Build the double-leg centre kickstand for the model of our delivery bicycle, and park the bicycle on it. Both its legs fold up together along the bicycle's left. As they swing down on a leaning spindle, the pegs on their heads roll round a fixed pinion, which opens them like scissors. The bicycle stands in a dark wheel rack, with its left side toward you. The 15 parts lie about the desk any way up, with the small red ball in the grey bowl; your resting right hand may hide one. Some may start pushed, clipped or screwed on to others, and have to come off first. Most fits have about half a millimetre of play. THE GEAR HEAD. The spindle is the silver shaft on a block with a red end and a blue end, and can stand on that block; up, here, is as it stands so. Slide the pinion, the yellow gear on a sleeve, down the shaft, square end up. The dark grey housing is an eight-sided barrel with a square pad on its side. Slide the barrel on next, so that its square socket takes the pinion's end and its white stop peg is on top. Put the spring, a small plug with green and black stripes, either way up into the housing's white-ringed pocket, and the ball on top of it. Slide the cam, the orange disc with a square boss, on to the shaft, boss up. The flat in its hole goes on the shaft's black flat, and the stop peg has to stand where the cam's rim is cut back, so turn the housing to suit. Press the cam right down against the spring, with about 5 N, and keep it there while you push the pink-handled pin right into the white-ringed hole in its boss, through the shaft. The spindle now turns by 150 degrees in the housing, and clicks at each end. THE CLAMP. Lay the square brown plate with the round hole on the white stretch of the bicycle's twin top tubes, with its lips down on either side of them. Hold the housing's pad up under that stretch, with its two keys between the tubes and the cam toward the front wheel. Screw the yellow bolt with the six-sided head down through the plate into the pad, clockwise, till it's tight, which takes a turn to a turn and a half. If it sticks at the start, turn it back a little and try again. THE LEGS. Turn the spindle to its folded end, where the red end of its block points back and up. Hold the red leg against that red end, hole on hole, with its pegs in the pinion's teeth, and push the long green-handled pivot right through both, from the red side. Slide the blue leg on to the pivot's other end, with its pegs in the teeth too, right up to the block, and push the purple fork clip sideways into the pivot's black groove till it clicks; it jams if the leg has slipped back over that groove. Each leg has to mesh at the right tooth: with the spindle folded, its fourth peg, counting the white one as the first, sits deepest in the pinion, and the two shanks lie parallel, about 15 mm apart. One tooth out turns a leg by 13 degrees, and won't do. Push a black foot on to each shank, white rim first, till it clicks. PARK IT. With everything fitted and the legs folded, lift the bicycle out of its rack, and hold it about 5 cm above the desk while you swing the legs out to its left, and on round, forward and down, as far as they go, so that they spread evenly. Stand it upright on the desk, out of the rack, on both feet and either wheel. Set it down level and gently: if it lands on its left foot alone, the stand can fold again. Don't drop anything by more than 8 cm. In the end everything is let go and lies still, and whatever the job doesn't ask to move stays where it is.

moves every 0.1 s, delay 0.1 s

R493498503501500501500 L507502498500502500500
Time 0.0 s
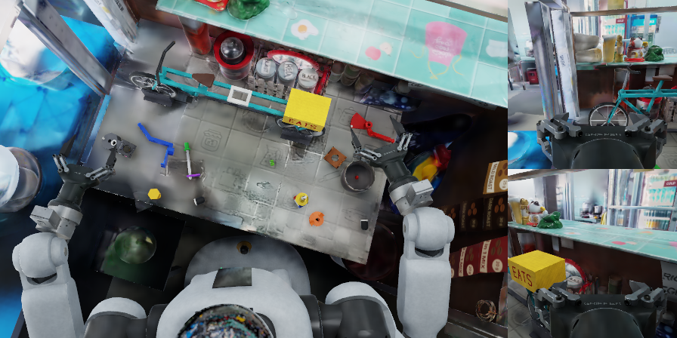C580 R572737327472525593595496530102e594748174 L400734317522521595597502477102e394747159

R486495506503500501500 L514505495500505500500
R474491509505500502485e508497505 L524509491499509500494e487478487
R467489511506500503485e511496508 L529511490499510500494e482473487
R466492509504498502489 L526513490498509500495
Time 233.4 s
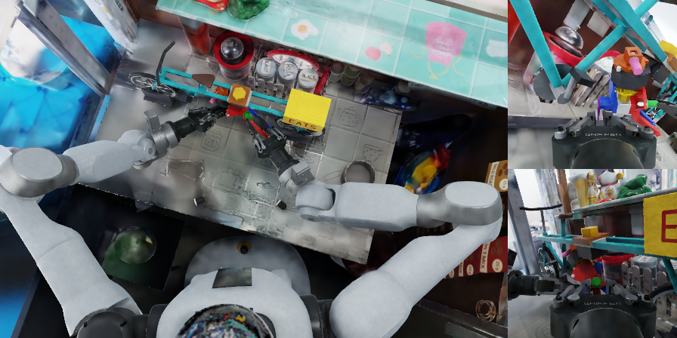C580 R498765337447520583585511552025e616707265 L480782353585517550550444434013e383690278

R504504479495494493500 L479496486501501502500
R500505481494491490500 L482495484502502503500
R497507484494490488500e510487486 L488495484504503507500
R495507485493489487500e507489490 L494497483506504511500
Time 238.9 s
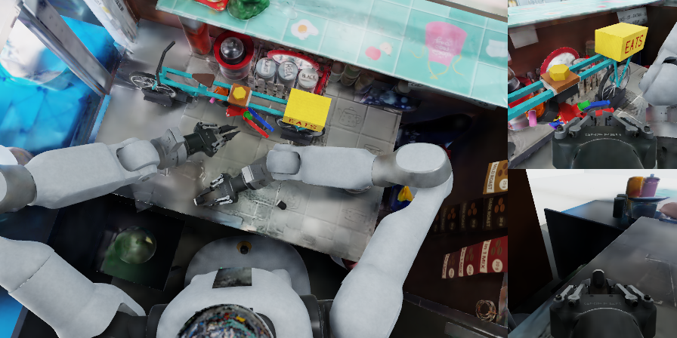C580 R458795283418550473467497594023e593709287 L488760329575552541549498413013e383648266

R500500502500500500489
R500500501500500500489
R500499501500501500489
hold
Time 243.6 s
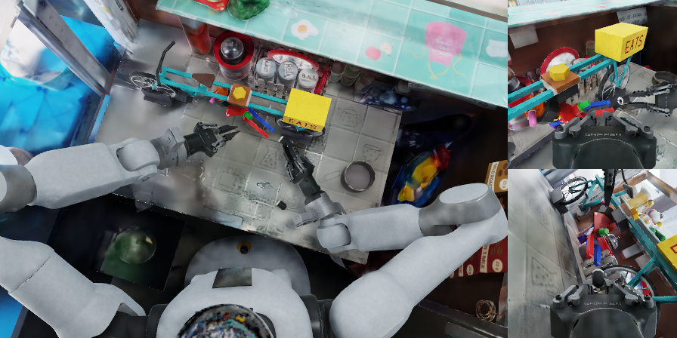C580 R521778324458508590538411526020e616707265 L488760329575552541549498413013e383648266

R504500507502501500490
R500500506
R496500505
R495499504
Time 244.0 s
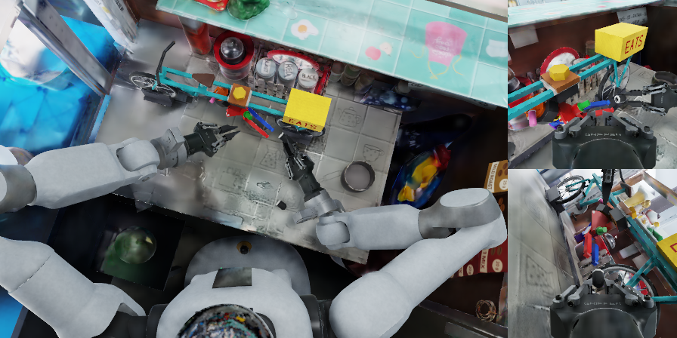C580 R522778327458506591539411523020e617709263 L488760329575552541549498413013e383648266

R497500502e501505496
R499501501e502505495
R501501501
hold
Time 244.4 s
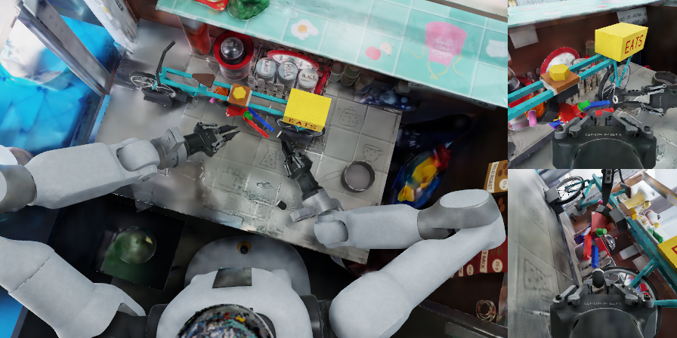C580 R521778327458506591539411523020e617710262 L488760329575552541549498413013e383648266

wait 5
R497500501501500500490
R495500502
R493501502501501501490
R493501503501501502490e496513499
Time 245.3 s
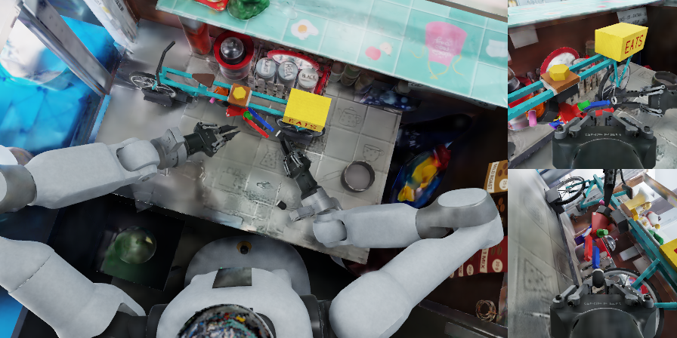C580 R520778328458505591539410522020e616711263 L488760329575552541549498413013e383648266

R493501502e499512496
R496501502
R498500502
R497500502
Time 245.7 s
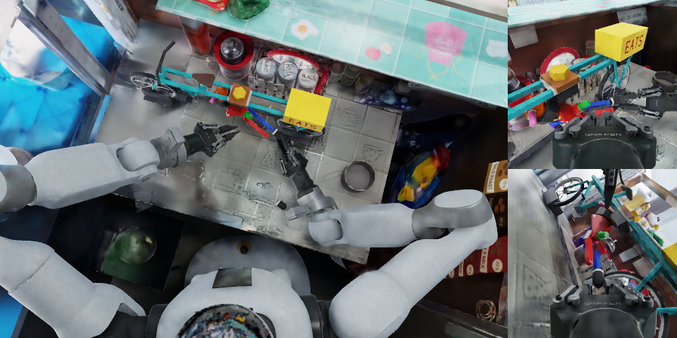C580 R517778329459503591540411521020e615714262 L488760329575552541549498413013e383648266

R496500502
R496500503e500506496
R496499503e501506495
R498499503
